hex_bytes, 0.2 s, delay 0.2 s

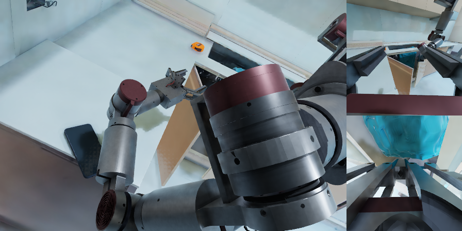R 746 772 962, 58 57 58, 40 -82 40, 0. L 258 465 704, 67 2 75, 75 -2 -67, 81. Camera 621, 25 66 71, 94 -35 0

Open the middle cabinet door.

78B7E07A981B81C7F9FE8800800800800800800001
